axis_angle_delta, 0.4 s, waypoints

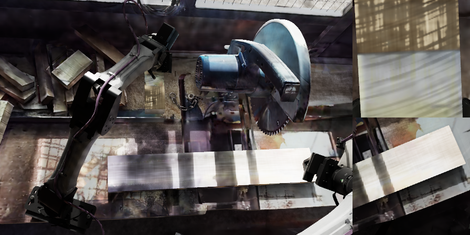R 275 -402 318, 47 0 -89, -1 -100 0, 90. L 553 132 85, 41 9 -91, 30 -95 4, 71. Camera -10 -6 968, 41 0 -91, 30 -95 13

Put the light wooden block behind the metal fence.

right position: 0.0 0.0 0.0
left position: -0.8 0.6 -4.4; rotation: 0.51 0.58 0.64 3.5; gripper: 3.0
